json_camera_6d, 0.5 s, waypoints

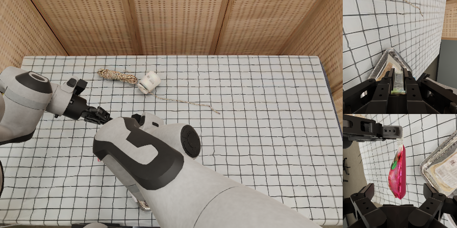R -174 114 699, -66 18 73, 73 37 57, 85. L -207 30 774, 77 40 50, 61 -21 -77, 15. Camera 874, 0 -37 -93
{"right": {"position": [-0.174, 0.114, 0.699], "rotation": [0.171, -0.911, 0.377, 0.733, 0.373, 0.569], "gripper": 0.085}, "left": {"position": [-0.207, 0.030, 0.774], "rotation": [0.202, -0.893, 0.403, 0.607, -0.209, -0.767], "gripper": 0.015}}

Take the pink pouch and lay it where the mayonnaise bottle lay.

{"right": {"position": [-0.204, 0.113, 0.734], "rotation": [0.176, -0.910, 0.376, 0.730, 0.377, 0.571], "gripper": 0.085}, "left": {"position": [-0.207, 0.033, 0.774], "rotation": [0.203, -0.893, 0.402, 0.606, -0.208, -0.768], "gripper": 0.000}}
